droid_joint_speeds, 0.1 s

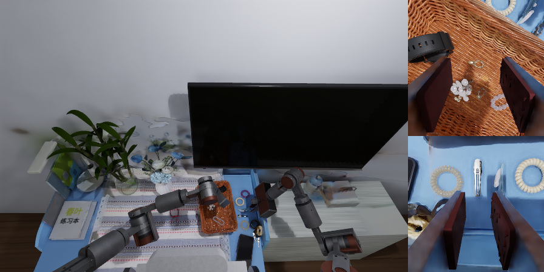R joints 139 -58 -115 -93 71 112 -52, 422 -293 103, 0 37 -93, 100 0 0, 19. L joints -135 -114 161 -73 -28 89 -24, 478 -125 128, 19 -27 -94, -83 -57 0, 37. Camera -51 -37 1222, 67 -1 -75, -2 -100 -1

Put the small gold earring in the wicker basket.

[0.00, 0.00, 0.00, 0.00, 0.00, 0.00, 0.00, 0.79, 0.19, -0.01, -0.21, -0.29, 0.24, 0.28, 0.12, 0.58]
